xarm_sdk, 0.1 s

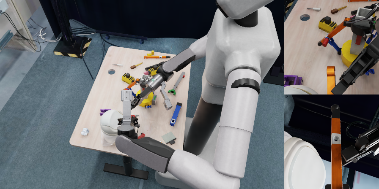R 381 130 225, 54 82 -16, -8 24 97, 14. L 377 190 230, 18 -69 -70, -97 -24 -2, 30. Camera 214 696 1121, 11 -59 -80, -98 -19 0
right.set_servo_cartesian([380.6, 130.2, 225.1, 99.5, 11.5, 148.6])
right.set_gripper_position(175)
left.set_servo_cartesian([376.8, 190.4, 229.8, -178.3, -45.3, -77.6])
left.set_gripper_position(361)

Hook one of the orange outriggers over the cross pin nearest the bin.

right.set_servo_cartesian([380.6, 130.2, 225.0, 99.6, 11.5, 148.6])
right.set_gripper_position(0)
left.set_servo_cartesian([378.2, 182.4, 228.9, -178.1, -45.4, -77.9])
left.set_gripper_position(356)
